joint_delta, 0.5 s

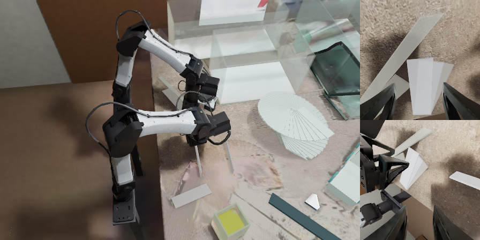R joints 15 95 70 -58 -39 7, 277 -49 130, -7 62 -78, 15 -77 -63, 34. L joints -24 106 75 -60 0 -6, 303 91 61, 0 -1 -100, -32 -95 1, 60. Camera 159 -673 1082, 7 58 -81, 99 -12 0

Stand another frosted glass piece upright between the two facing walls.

R503436457552460646499 L499511498506500496499
